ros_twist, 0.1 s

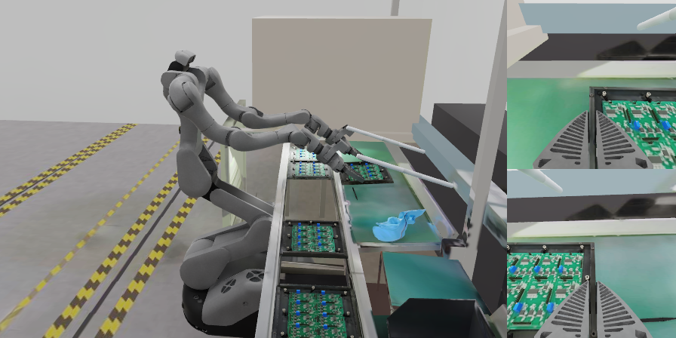R 531 19 51, 82 1 -57, 0 -100 -1, 10. L 585 268 60, 83 0 -56, 0 -100 0, 10. Base. Camera 246 -1966 809, -10 93 -34, 99 11 0

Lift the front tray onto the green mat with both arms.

right_twist: {linear: {x: 0.009, y: 0.061, z: 0.002}, angular: {x: 0.00, y: -0.05, z: 0.04}}
right_gripper: {position: 0.000}
left_twist: {linear: {x: 0.020, y: 0.059, z: 0.005}, angular: {x: 0.06, y: 0.00, z: 0.04}}
left_gripper: {position: 0.000}
cmd_vel: {linear: {x: 0.000, y: 0.000}, angular: {z: 0.00}}
